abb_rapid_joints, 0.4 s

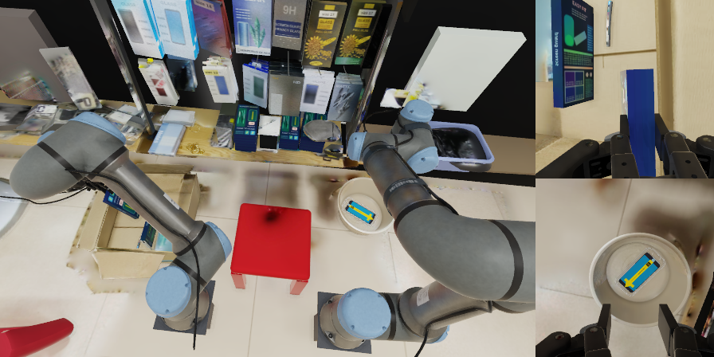R joints -87 -94 -114 -62 90 -102, 479 -361 443, 0 0 -100, 97 25 0, 42. L joints -29 -140 -82 -70 87 238, 422 711 194, -14 -36 -92, -8 93 -35, 22. Camera -127 3 1320, 52 3 -85, 10 -99 3
T_ROB_R: MoveAbsJ [-87.1,-93.8,-114.5,-62.1,90.1,-102.3], vmax, fine, tool0;
T_ROB_R: g_MoveTo 42.0;
T_ROB_L: MoveAbsJ [-28.7,-140.1,-82.5,-70.1,87.2,237.6], vmax, fine, tool0;
T_ROB_L: g_MoveTo 22.3;

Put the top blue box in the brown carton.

T_ROB_R: g_MoveTo 41.9;
T_ROB_L: MoveAbsJ [-28.6,-140.7,-82.4,-69.4,87.2,237.7], vmax, fine, tool0;
T_ROB_L: g_MoveTo 35.0;
